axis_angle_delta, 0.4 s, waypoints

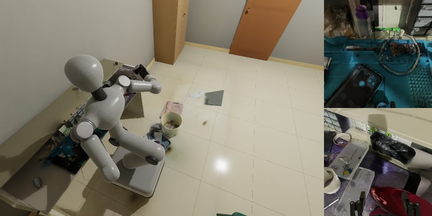R 257 -537 159, 71 38 -59, 48 -88 1, 69. L 251 136 34, 68 2 -73, 3 -100 -1, 35. Camera -610 515 1236, 24 -61 -75, -93 -36 0

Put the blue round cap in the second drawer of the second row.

left position: 0.2 0.0 -1.5; rotation: -0.74 -0.20 0.64 0.1; gripper: 3.4
